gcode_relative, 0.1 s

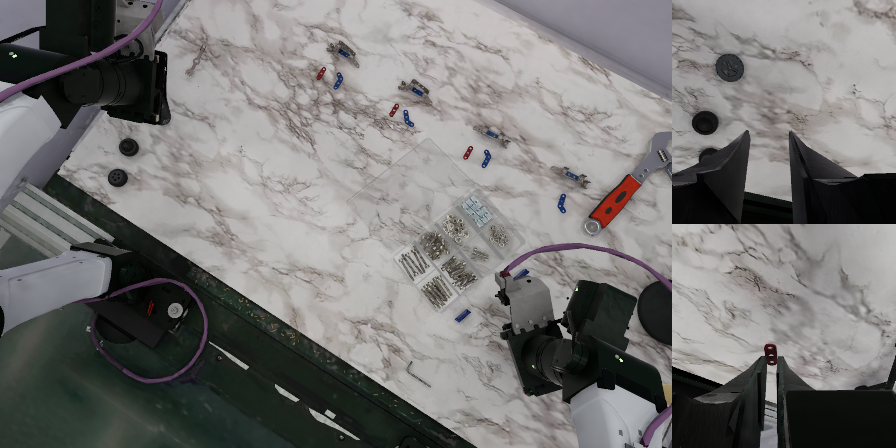R 214 -310 48, 2 1 -100, 73 -68 0, 8. L 262 394 123, 44 14 -89, 32 -95 0, 29. Camera 149 -12 770, 15 10 -98, 52 -85 -1

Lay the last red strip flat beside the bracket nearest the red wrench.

T1 G91 G1 X12.9 Y3.3 Z4.3 A0.5 B-1.1 C-2.0 S0.0
T2 G91 G1 X0.0 Y0.0 Z0.0 A0.0 B0.0 C0.0 S29.5
